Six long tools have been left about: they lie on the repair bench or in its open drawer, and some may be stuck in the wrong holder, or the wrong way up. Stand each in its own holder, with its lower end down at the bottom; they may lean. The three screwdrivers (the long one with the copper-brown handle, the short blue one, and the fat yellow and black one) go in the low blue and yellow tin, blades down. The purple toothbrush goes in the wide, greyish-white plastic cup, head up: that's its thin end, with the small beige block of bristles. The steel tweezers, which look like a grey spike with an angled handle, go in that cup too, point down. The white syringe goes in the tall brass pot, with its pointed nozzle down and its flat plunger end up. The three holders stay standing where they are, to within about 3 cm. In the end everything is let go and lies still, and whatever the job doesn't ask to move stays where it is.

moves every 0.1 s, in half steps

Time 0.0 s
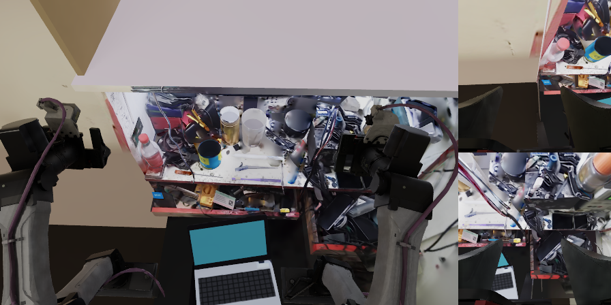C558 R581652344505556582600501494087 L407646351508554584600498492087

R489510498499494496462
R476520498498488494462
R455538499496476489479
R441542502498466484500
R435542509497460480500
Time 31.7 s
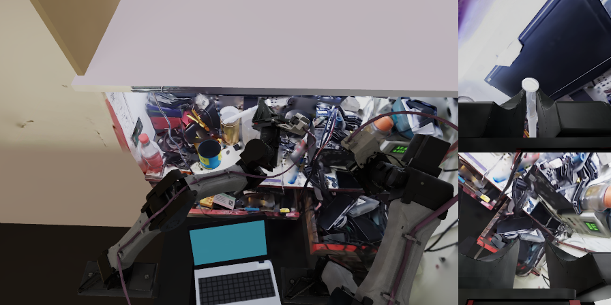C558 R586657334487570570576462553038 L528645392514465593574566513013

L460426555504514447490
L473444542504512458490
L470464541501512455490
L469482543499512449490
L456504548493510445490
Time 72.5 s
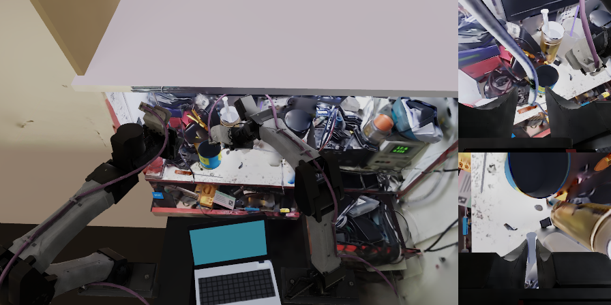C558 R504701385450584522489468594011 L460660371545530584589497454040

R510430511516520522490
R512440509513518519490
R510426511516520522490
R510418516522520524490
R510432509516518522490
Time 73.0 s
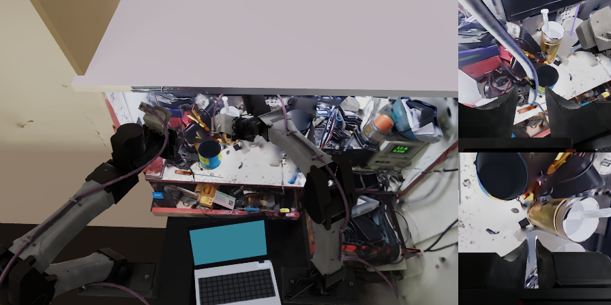C558 R504689391442572540503454589011 L460660371545530584589497454040

R514428510516520522490
R512424515520520525490
R514438510516518520490
R517432511516520522490
R517426517520522525490
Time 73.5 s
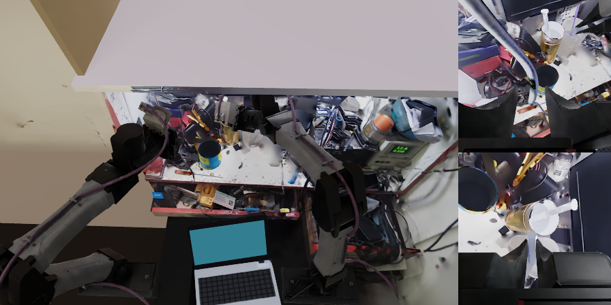C558 R503677396438557553517443581011 L460660371545530584589497454040

R517438513514520520490
R520434514515522522490
R518426521518524525490
R519438517515522522490
R516438522514524527490
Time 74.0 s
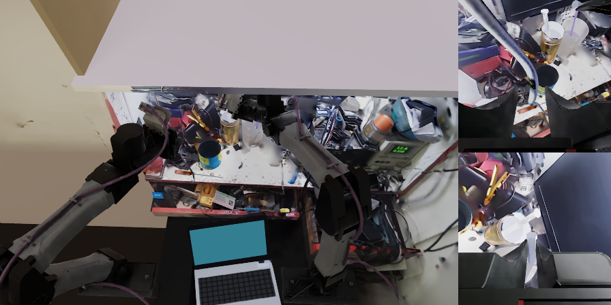C558 R503663403435538566533436569011 L460660371545530584589497454040

R514434531516526532490
R510448534511526536490
R510474534502524535490
R515510535494524536490
R519540540490524536490
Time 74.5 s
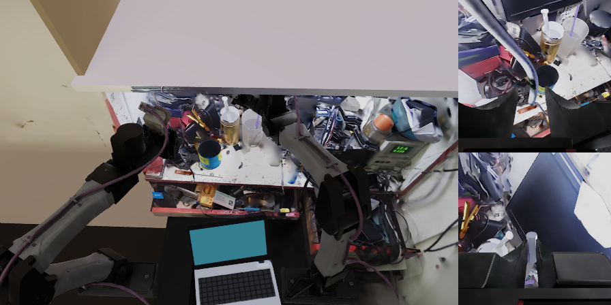C558 R501648410436510576555437554011 L460660371545530584589497454040

R533582539480526539490
R543608537475528543490
R551622530472528544490
R555624522469528543490
R546604515473522536490
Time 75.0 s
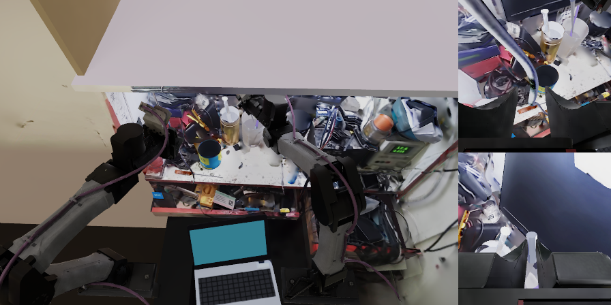C558 R507662416445500583575457550011 L460660371545530584589497454040

R544600509476522532490
R544600505478520534490
R536588504479518525490
R532588501478516521490
R530578500483514519490
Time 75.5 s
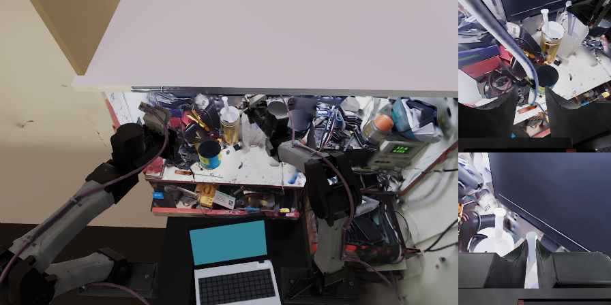C558 R512673417451498587584473547011 L460660371545530584589497454040

R526570497487514516490
R526574497485514512490
R522558496486512509490
R520542497490510508490
R518530498491510505530
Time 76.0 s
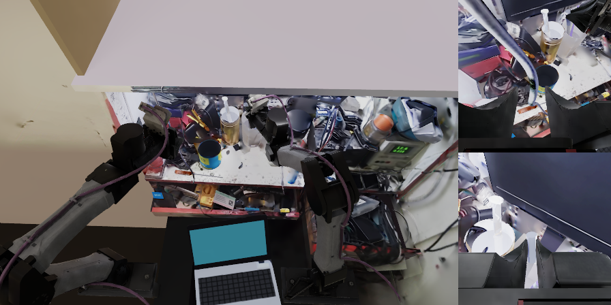C558 R513679417453499588586479546014 L460660371545530584589497454040

R518530498493508505530
R518530498492508503523
R518532498492508503500
R515528499492508503500
R509518501496506501500
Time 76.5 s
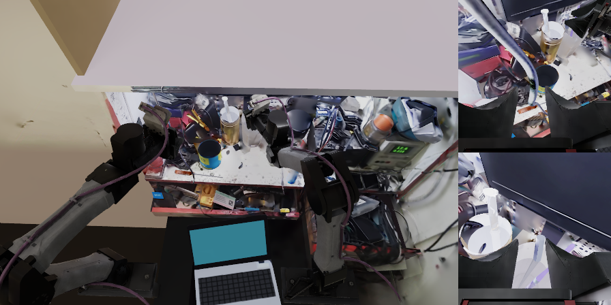C558 R515683417456501590588481544040 L460660371545530584589497454040

R504508501
R501482497
R499458496
R494430489
R490388484507498502500
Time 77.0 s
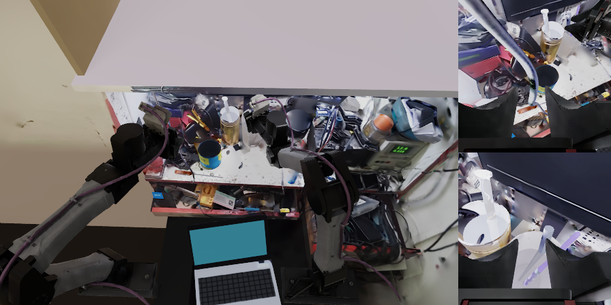C558 R517688416458510590588483543040 L460660371545530584589497454040

R484370463510492498474
R481370447511486494474
R472404429507480489485
R465450417501474485500
R465484415498472482500
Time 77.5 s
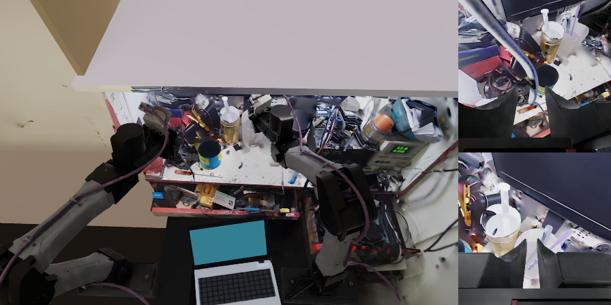C558 R516678406455517587585481548015 L460660371545530584589497454040

R465504417495470481500
R467504416495470481500
R466500412496468482500
R468480437504474488500
R471486438502474489500 L499504498499502503510
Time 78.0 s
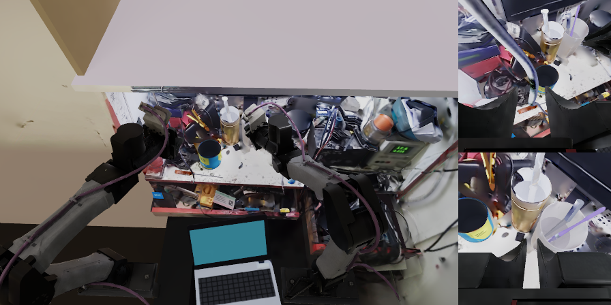C558 R514686393448532579577478560015 L460660371545530584589497454040

R473502431499472485500 L500508494498506505510
R472516419494470483500 L499510492498510507506
R472498440500474489500 L501510491498510507500
R473496444500474489500 L502516487498514511500
R475504437498472488500 L501524480497520516500
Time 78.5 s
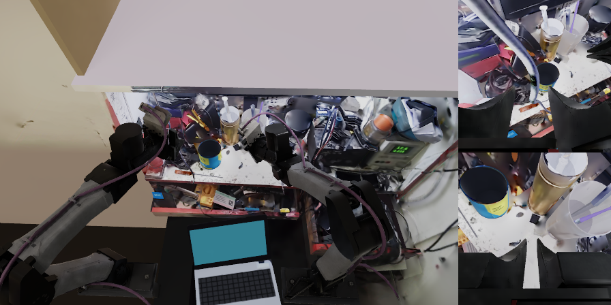C558 R513696381444546569568477570015 L460661370547532582587499451049

R473518425495468485500 L499528479497524520500
R473502444501474491500 L502520482499520515500
R475502443501474491500 L505520483500522517500
R477508436498472490500 L501526480499526520500
R474518424493468488500 L499534479497530522500
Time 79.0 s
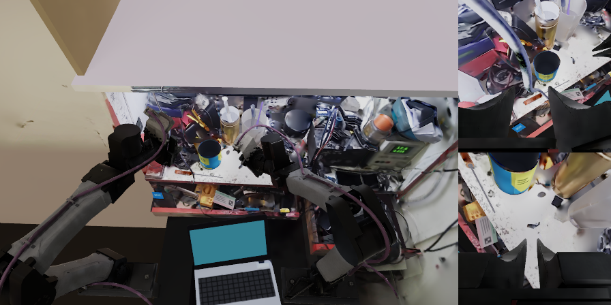C558 R512705369442558558557478579015 L458666367552539576581506442049

R476504445497474492500 L503524484500524517500
R476504447497472492500 L505526483498528518500
R478510440497472491500 L499534481497530520500
R476516434494470489500 L498536484497532522500
R477522432494468489500 L501540485498536524500
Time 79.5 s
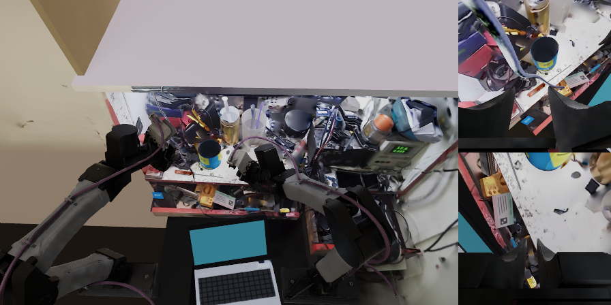C558 R511714358443569544545482587015 L457671364557547568571514431049

R478524434492468490500 L501548485497540527500
R480516446495472493500 L503540490497534522500
R479524448493472494500 L503540490497538522500
R482534445490472491500 L501542491498542524500
R483550442485470488500 L501546496500548528500
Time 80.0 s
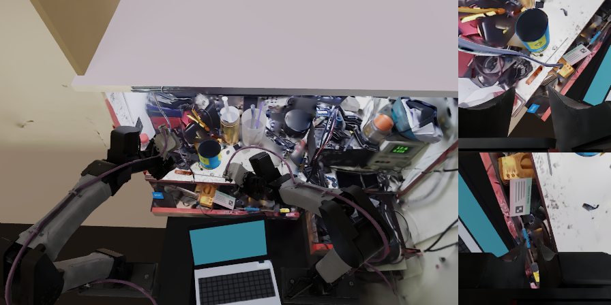C558 R511721348445577533534485593015 L454683360560561552553518417049

R485558446484470487500 L503538501501550527500
R487554458485472488500 L507532508505552526500
R486548467488474491500 L510530516507552525500
R486540480490476495500 L519536523505552526500
R481534488492476496500 L524538532503552526500
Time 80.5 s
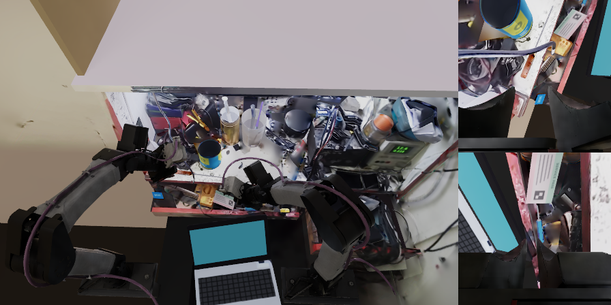C558 R513735341452586518523493597015 L453695359558575531525520405049

R478526497493476498500 L534546541503552525500
R475516507496478501500 L542550546503550525500
R471500513502482506500 L536534536504538516500
R473494512502484506500 L529532534503530514500
R473494514500486506500 L521528533503524509500
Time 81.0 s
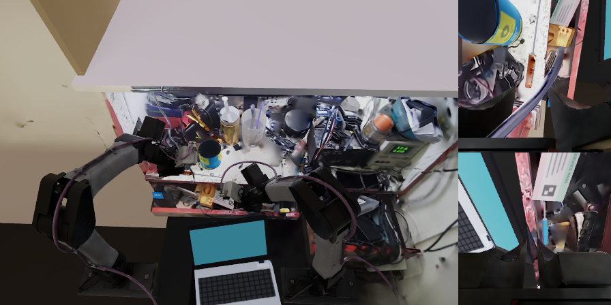C558 R513742340456589511517497599015 L457705365553583516500519402049

R473494514500486506500 L522534532502524510500
R475494513501486508500 L520534525499520509500
R474490511501488508500 L518522521500518506500
R474488511501488508500 L518516515501512504500
R474488511501488508500 L519516510501510502500
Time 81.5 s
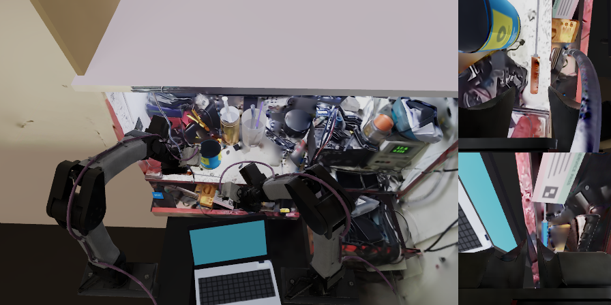C558 R513744340456590508514498599015 L458711368550586511492518402049

R474488511501488508500 L518516508500508500500
R477490513501490508500 L519520510500506500500
R477490513501490508500 L519520510502506499500
R477490513501490508500 L519524506
R477488513501490508500 L516524498497506499500
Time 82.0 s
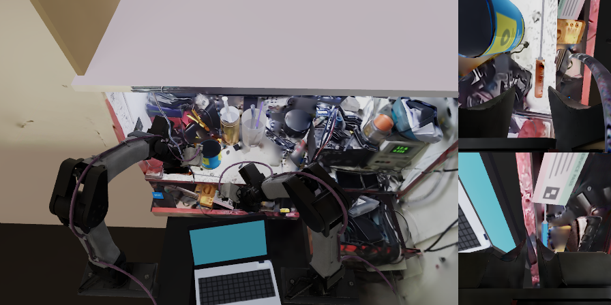C558 R513745341457590507512498599015 L459712370551585513490521403049

R477484513501492508500 L512524493494506500500
R477482513502492510500 L512522491494506500500
R477482513502492510500 L512520491494504500500
R477482513502492510500 L512518491496506499500
R480486509503494508500 L512518491496506499500
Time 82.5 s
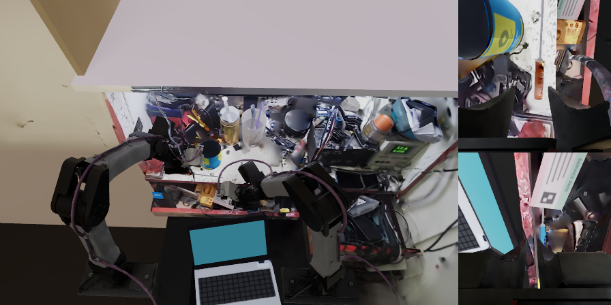C558 R512744342456589506511498599015 L459714370550585512490520403049

R488492502502496506500 L510514492496504499500
R496496499 L507508495
R496496499 L506502498
L504500499
hold
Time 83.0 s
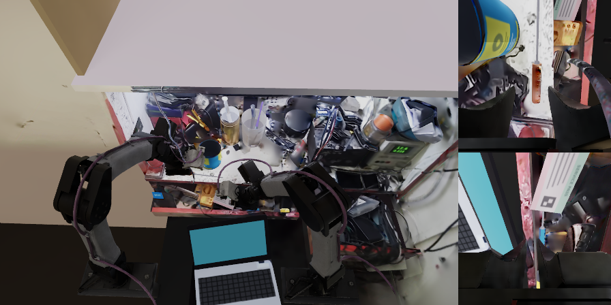C558 R510744342453588505509499600015 L460715369550586510489518402049

hold
hold
hold
hold
hold
L503514501
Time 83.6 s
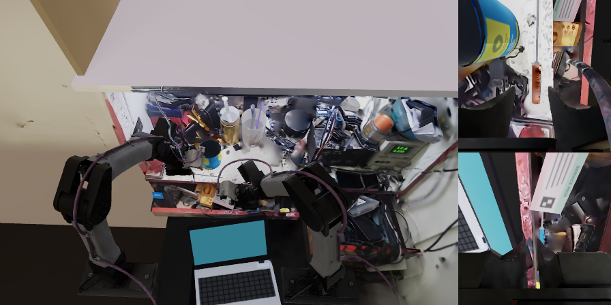C558 R510744342453588506509498600015 L460715369551586510488518402049

L506526500
L508540497
L505548492
L502544493
L500536494
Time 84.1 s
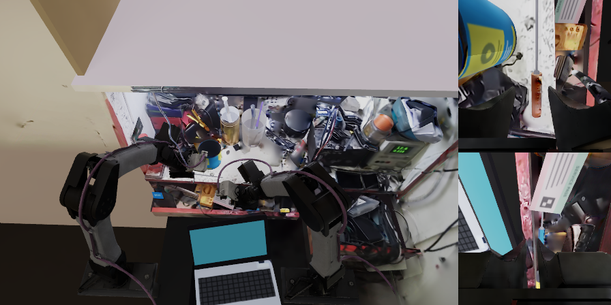C558 R510744342453588506509498600015 L463722370551585510487520403049

L498524494496498501494
L498518494496496501494
L496512495498496501489
L495512493496496501493
L495512491496496501487
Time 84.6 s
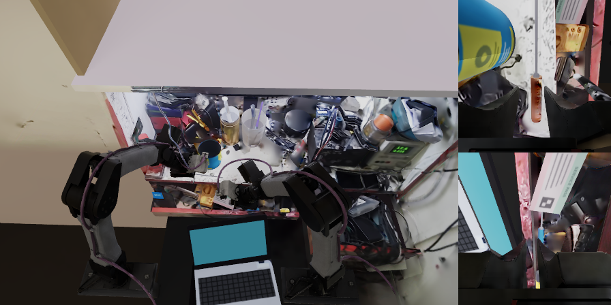C558 R510743342453588506509498600015 L463724370552585511487520403035

L493512494496496501490
L493512494496496501466
R504502499 L493510494496496501471
L494508496497496503484
L493508494497496503485
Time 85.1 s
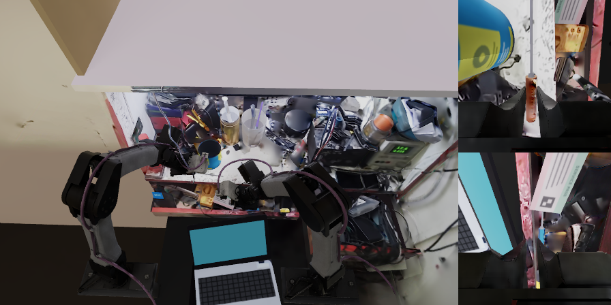C558 R510744342453588506509498600015 L463724370552585511487520403016

L493508494497498503485
L493498494
L493490494
L491476493
L489462493499500504490
L490462497
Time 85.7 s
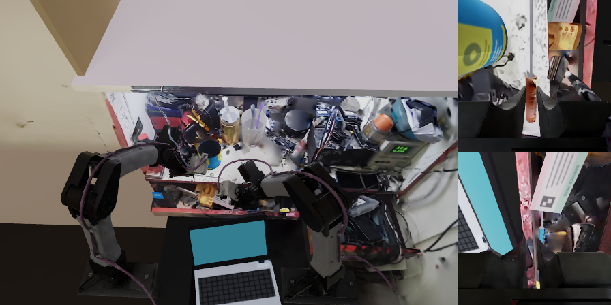C558 R510744342453588506509498600015 L462724367551586508487517402016

L495462510507500502490
L500462517511500500490
L500462517511500500490
L500462517511500500490
L500462517511500500490
L503462520510500498490
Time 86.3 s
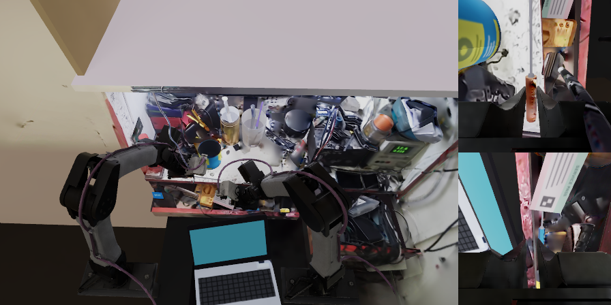C558 R510744342453588506509498600015 L460724366548587506487514402016

L506464523511502496490
L508472521509502497490
L506484511505502496490
L504494505
hold
